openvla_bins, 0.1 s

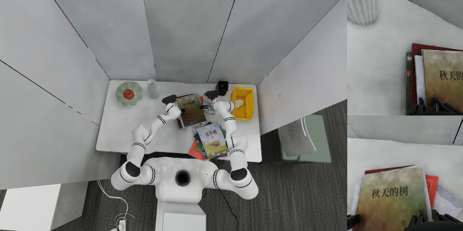R 214 -65 1324, -26 -4 96, 95 -17 25, 19. L 48 -22 1315, 18 2 98, 93 -32 -17, 16. Camera 1310, 0 -30 -95

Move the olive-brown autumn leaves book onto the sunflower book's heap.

128 128 129 128 128 128 80 128 128 129 128 128 128 63
